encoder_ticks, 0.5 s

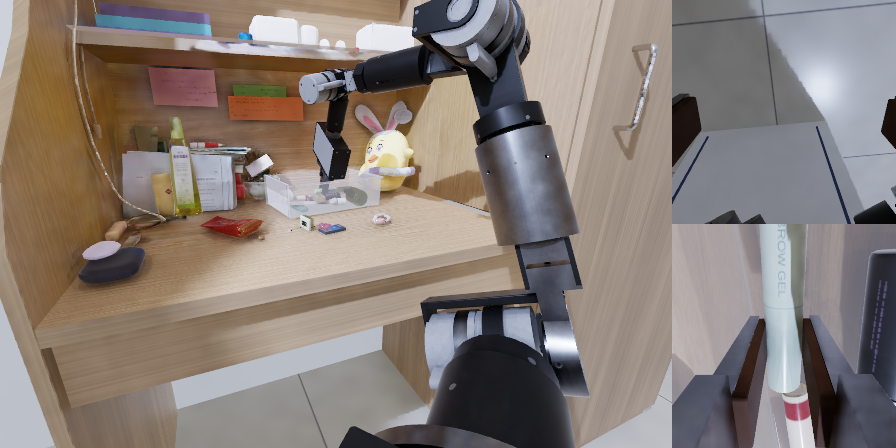R joints 69 75 -100 -70 -22 -62 -61, 554 -796 37, 36 -28 -89, -69 57 -45, 14. L joints -5 101 -61 -111 -132 142 -12, 328 266 -100, 0 6 -100, -71 70 4, 74. Torso joints 68. Base. Head -62 17. Camera 92 -40 215, 46 -83 -31, -87 -49 -1
2830,2902,913,1250,1793,1346,1352,14,1988,3196,1358,783,545,3667,1913,74,68,0,0,2048,1344,2243

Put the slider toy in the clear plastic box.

2831,2901,913,1255,1792,1339,1351,29,1988,3196,1358,783,545,3667,1913,74,68,0,0,2048,1345,2243
